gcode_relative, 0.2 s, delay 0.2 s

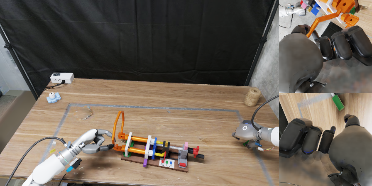R 491 -443 57, 34 -51 -79, -83 -56 0, 33, tips -73 -142 230, -70 -183 231, -31 -138 134, -12 -143 127, 7 -146 125. L 387 167 155, -10 -96 -28, 99 -11 2, 8, tips -47 161 216, -48 179 217, -18 147 127, 0 152 117, 17 159 112. Camera -65 50 836, 75 2 -66, 4 -100 1

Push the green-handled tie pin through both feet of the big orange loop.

T1 G91 G1 X0.7 Y-3.4 Z-4.8 A0.2 B0.4 C-0.6 S35.6
T2 G91 G1 X0.0 Y0.0 Z0.0 A0.0 B0.0 C0.0 S0.0
